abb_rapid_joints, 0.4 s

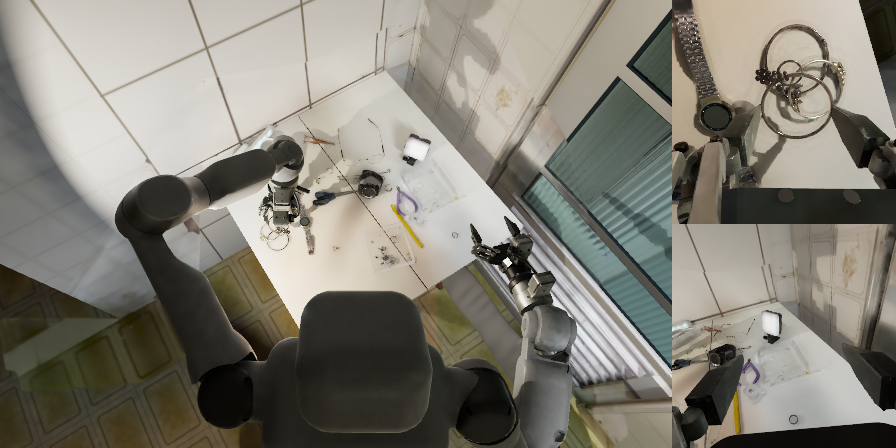R joints -97 64 73 134 40 -34 -24, 425 -331 214, 93 26 -25, 27 -96 -2, 88. L joints 130 63 -75 -85 -6 -41 63, 482 219 41, -12 14 -98, -8 99 15, 62. Camera -39 25 1252, 39 2 -92, 3 -100 -1
T_ROB_R: MoveAbsJ [-97.1,64.3,72.6,133.7,39.8,-33.7,-24.3], vmax, fine, tool0;
T_ROB_R: g_MoveTo 88.2;
T_ROB_L: MoveAbsJ [129.7,63.2,-74.8,-85.1,-6.2,-40.8,62.7], vmax, fine, tool0;
T_ROB_L: g_MoveTo 62.3;

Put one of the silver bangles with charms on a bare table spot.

T_ROB_L: MoveAbsJ [129.4,62.9,-75.1,-85.5,-6.2,-40.8,62.5], vmax, fine, tool0;
T_ROB_L: g_MoveTo 21.2;
